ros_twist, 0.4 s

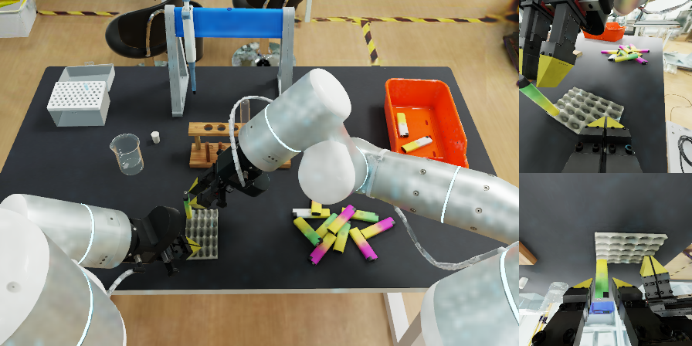R 643 136 71, -1 67 -74, -100 -2 -1, 30. L 550 138 20, 31 -64 -71, -90 -43 -1, 0. Camera 66 24 859, 63 -2 -78, -2 -100 1

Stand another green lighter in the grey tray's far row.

right_twist: {linear: {x: 0.002, y: -0.026, z: 0.050}, angular: {x: 0.00, y: 0.00, z: 0.00}}
right_gripper: {position: 0.030}
left_twist: {linear: {x: 0.000, y: 0.000, z: 0.000}, angular: {x: 0.00, y: 0.00, z: 0.00}}
left_gripper: {position: 0.000}
